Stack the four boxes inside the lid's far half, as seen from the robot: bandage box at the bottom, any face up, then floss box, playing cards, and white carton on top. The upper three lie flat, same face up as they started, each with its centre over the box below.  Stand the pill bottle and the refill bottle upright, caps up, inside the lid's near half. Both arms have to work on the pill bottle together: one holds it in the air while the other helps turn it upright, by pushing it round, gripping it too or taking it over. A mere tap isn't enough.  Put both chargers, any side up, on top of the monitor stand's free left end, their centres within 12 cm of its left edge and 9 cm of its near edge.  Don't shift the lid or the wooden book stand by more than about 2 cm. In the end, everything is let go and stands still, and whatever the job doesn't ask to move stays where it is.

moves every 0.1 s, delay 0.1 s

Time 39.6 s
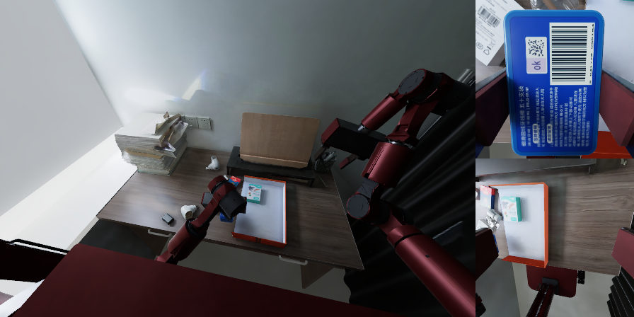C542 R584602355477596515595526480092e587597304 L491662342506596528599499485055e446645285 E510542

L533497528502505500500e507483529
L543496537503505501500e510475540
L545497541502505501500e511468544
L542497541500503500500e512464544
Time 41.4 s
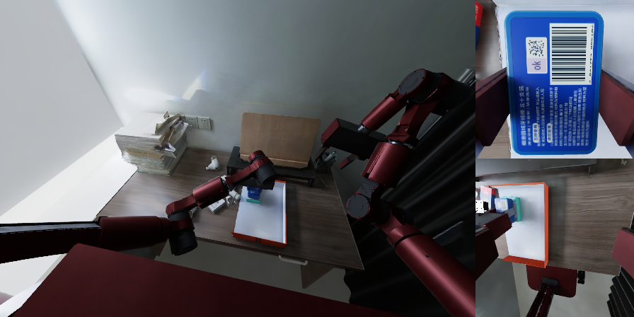C542 R584602355477596515595526480092e587597304 L523664372508596528598499478055e454620314 E510542

L500504500500500500519
L500501500500499500519
L500499500500500500505
hold
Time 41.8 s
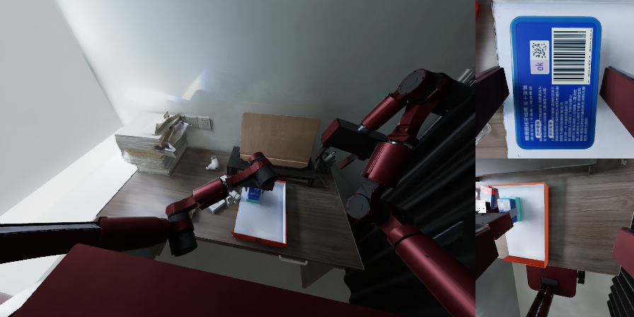C542 R584602355477596515595526480092e587597304 L523665372507596528598499479074e454620314 E510542

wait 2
L499476497
L498451494
L484450502500500500495
L470455511500500500495
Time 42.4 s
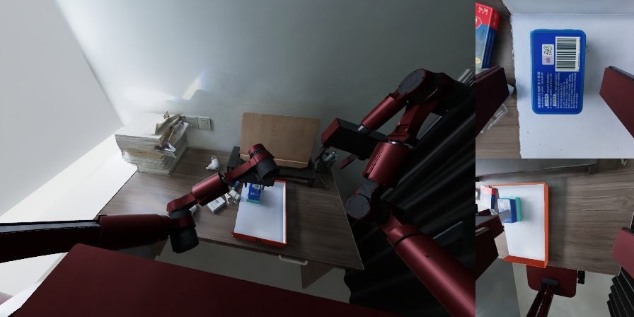C542 R584602355477596515595526480092e587597304 L521653371507596528598499479072e455618316 E510542

L478476509500499500494
L495494503500499500495
hold
hold
